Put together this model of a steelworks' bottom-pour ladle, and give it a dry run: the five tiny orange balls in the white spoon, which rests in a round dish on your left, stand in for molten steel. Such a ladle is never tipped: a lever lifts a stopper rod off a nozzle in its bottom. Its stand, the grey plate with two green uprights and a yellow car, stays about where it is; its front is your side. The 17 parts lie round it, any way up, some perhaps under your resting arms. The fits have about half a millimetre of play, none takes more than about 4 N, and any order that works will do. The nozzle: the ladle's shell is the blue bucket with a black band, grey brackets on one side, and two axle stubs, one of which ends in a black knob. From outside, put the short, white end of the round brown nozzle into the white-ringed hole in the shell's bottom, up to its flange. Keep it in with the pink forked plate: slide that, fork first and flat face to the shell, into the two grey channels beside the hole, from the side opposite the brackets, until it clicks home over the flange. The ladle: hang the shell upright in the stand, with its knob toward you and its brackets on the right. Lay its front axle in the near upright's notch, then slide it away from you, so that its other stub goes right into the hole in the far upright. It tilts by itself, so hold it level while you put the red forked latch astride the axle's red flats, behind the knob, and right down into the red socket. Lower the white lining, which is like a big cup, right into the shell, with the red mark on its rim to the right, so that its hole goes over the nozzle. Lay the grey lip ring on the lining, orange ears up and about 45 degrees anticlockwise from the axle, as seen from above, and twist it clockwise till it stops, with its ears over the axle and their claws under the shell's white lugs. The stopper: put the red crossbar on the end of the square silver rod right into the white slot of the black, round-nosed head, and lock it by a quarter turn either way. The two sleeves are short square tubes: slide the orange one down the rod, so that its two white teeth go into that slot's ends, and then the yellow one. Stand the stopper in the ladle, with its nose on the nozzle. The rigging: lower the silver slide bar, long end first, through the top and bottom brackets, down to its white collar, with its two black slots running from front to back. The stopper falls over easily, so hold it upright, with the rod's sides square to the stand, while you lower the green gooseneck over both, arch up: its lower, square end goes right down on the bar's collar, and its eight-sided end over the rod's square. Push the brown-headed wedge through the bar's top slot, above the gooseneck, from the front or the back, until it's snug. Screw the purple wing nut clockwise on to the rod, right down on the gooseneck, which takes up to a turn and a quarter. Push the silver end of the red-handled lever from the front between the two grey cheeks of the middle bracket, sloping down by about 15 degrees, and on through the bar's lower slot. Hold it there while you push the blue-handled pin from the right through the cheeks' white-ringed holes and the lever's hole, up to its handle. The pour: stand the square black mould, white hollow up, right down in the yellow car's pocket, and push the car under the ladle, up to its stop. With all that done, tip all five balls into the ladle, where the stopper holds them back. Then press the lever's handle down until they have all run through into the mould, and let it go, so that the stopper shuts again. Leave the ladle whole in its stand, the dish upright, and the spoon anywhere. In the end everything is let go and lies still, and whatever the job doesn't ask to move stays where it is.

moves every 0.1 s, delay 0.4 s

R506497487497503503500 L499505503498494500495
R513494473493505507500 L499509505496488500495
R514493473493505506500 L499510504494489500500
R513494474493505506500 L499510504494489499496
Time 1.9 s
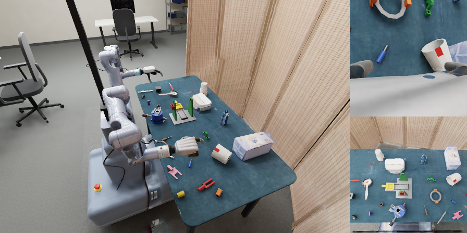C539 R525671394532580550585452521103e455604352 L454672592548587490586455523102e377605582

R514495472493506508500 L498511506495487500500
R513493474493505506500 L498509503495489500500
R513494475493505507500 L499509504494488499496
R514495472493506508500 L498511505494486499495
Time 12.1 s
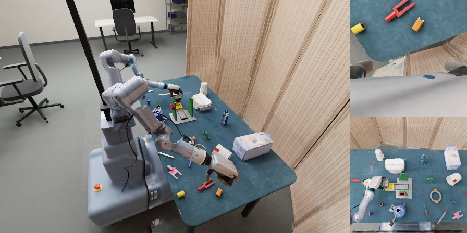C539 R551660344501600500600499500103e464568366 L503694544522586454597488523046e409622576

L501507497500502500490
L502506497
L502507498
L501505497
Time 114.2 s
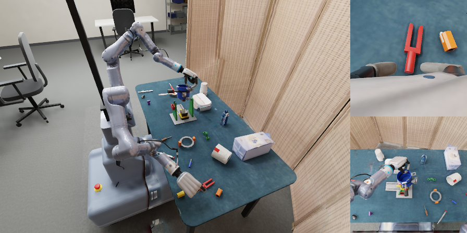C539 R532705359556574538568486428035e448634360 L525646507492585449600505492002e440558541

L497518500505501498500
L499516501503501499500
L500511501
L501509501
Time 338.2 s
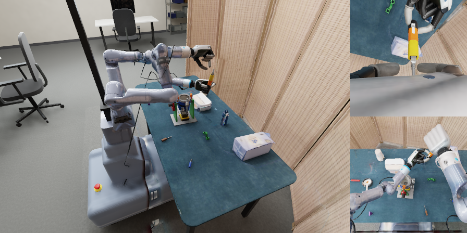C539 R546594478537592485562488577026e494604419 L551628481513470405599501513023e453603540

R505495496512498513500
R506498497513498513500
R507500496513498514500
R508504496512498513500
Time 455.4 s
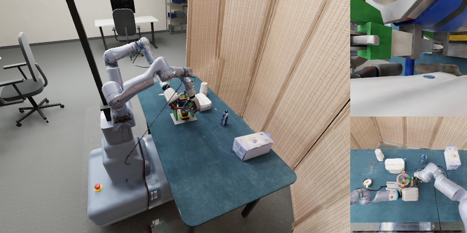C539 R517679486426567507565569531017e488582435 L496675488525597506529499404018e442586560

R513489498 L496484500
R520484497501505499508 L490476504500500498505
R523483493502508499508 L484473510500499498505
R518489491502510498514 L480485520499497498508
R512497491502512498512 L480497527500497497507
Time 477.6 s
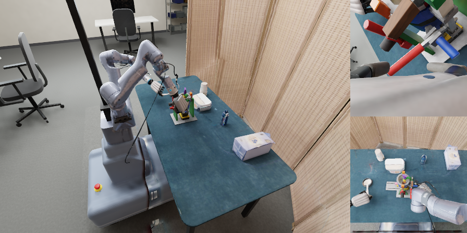C539 R502671484472570565578557473056e476563439 L467702573547584528551500414020e407622577

R499505499 L500500500500500500517
R499504498 L500500501500500500509
R500504499 L498498500
R500506499 L497496499
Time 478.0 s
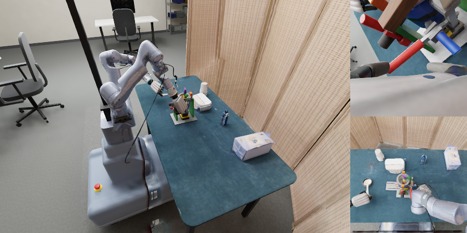C539 R501673483472570565578557473056e476563439 L467702573547584528551500414022e407622577

R499506499 L498496499
R499506499 L499496499
R499507499 L498495499
R499506499 L498496499
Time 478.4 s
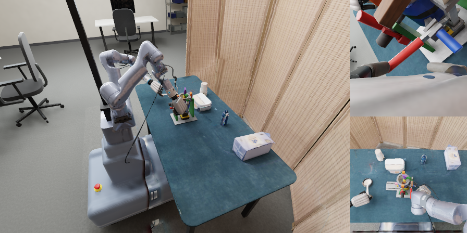C539 R501674483472570566578557473056e476564440 L466701572547584528551500414031e406621577

R499506499 L498496499
R499507499 L497495499
R499507499 L498496500
R500507499 L498496499
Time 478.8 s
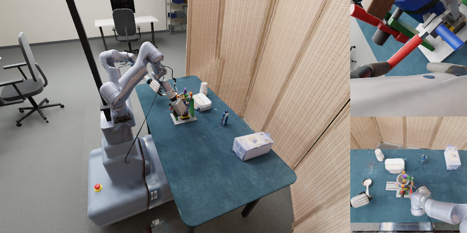C539 R500677483472570565578556473056e476565441 L465699572547584528551500414031e407618579

R500507500 L498496499
R500506500 L498496499
R501506500 L498496499
R501507500 L497495499
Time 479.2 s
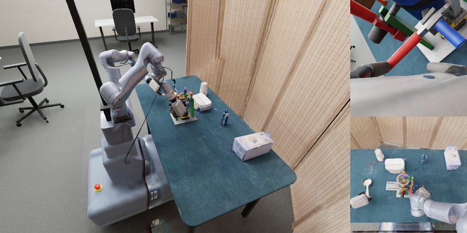C539 R499679483472570565578556473056e476566442 L464697571547584528551500414031e407615580

R501507500 L498496499
R501506500e505507499 L498496499
R501507500 L497495499
R501505501 L498496500
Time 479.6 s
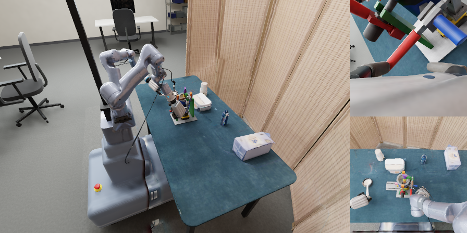C539 R499682482472570565578556473056e477568443 L463695570547584528551500414031e407612581

R501503501
R501503501
R501502501
hold
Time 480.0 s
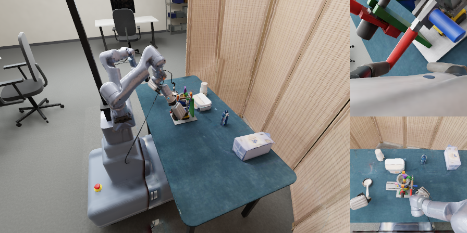C539 R499684482472570565578556473056e478570444 L462693570547584528551500414031e407609581

hold
hold
hold
hold
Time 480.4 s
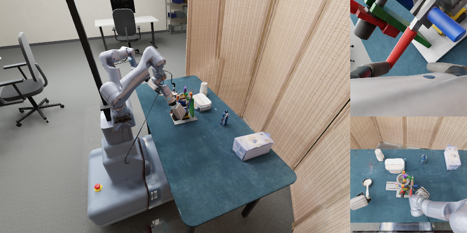C539 R499685482472571565578556473056e478571444 L462693570547584528551500414031e407609581

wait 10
R500502500
R500505500
R500506501
R500505501
R499503500
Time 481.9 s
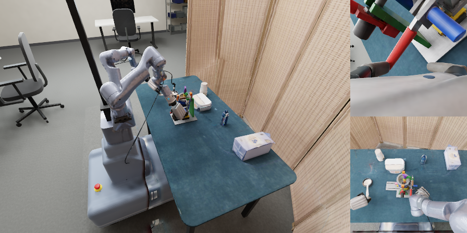C539 R499686483472570565578556473056e478571444 L462693570547584528551500414031e407609581

hold
hold
hold
hold
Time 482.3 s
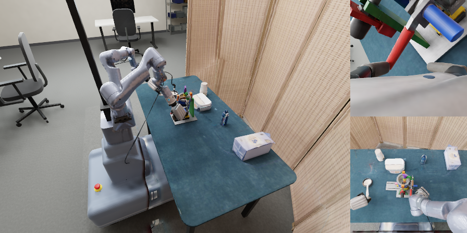C539 R500687483472571565578556473056e479573445 L462693570547584528551500414031e407609581

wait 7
R499495499 L496492500
R500489499 L492483499
R502484499 L490478499
R504484499 L490478499
R504485498 L491478499
R504485498 L491478499
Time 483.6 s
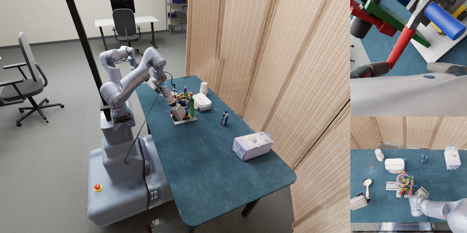C539 R499687483471570565578557473056e478572445 L461691570547584528551500414031e406606582

R505487498 L490477499
R505489498 L490478499
R505490499 L495487499
R505490499 L499495499
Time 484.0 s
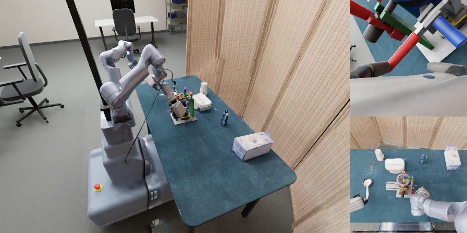C539 R499681483471570565578557474056e478568442 L457682570547584528551500414031e405597583

R508484498
R511478497
R520479488
R526483480e509496473
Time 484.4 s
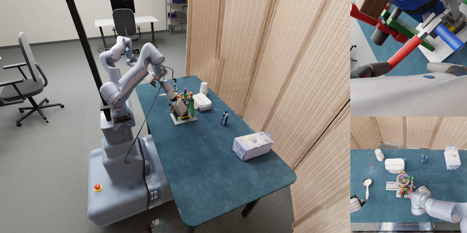C539 R500677483471570565578557474056e477566440 L454676570547584528551500414031e404591583

R519490484e508500481
R521497485
R527501482
R533500478
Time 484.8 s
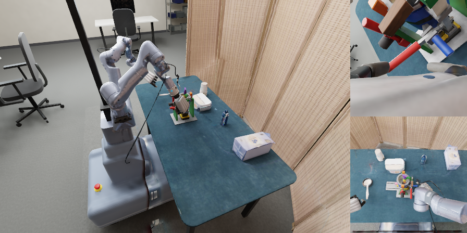C539 R505670481470570565578557474056e478563435 L454676569547584528551500414031e404590583

R533502483
R535505487
R535507488
R524505490
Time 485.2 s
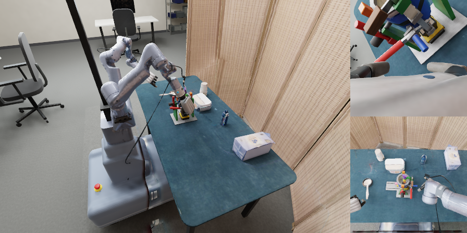C539 R515669475470570565578557474056e482564428 L454676569547584528551500414031e404590583

R519504492
R518504493
R518503493
R514503494
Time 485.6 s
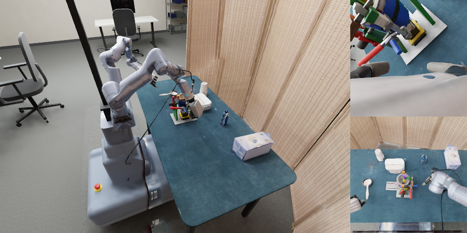C539 R528671471471570565578556474056e485568425 L454676569547584528551500414031e404590583

R511502495
R509502496
R508501496e504508497
R507501496
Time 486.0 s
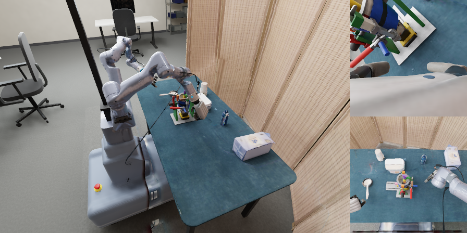C539 R535672469471570565578556474056e487572424 L454676569547584528551500414031e404590583

R508501494
R508501495
R505501496
R501500497
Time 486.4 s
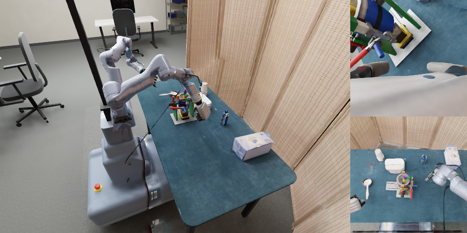C539 R538673469471570566578557474056e489574423 L454676569547584528551500414031e404590583

R500500497
R500500497
R500500497
R500500497
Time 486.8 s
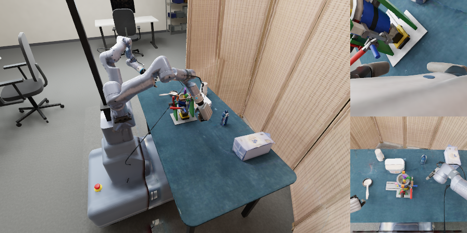C539 R540674468472570566578556474056e489576423 L454676569547584528551500414031e404590583

R500500498
hold
hold
hold
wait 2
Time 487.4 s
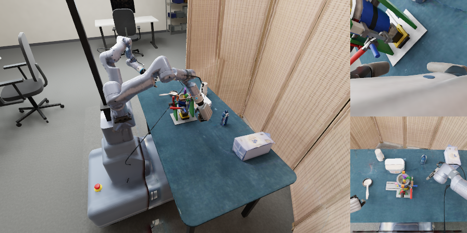C539 R540674468472570565578556473056e490576423 L454676569547584528551500414031e404590583

hold
hold
hold
hold
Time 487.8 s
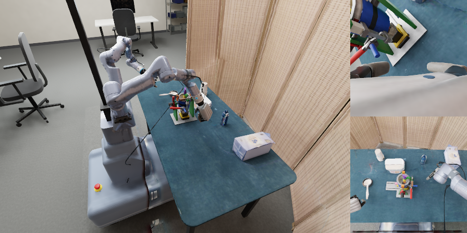C539 R540674468472570565578556473056e490576423 L454676569547584528551500414031e404590583

hold
hold
hold
hold
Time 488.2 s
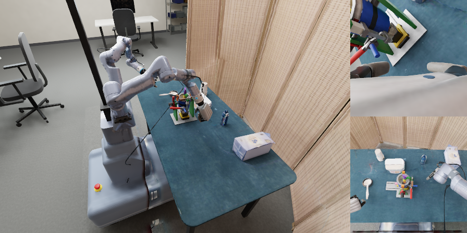C539 R540674468472570565578556473056e490576423 L454676569547584528551500414031e404590583

hold
hold
hold
hold
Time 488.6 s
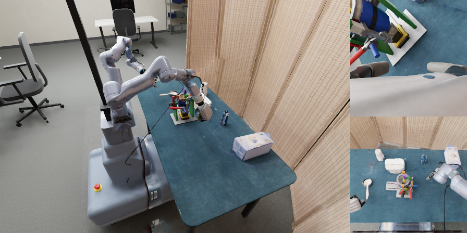C539 R540674468472570565578556473056e490576423 L454676569547584528551500414031e404590583

done
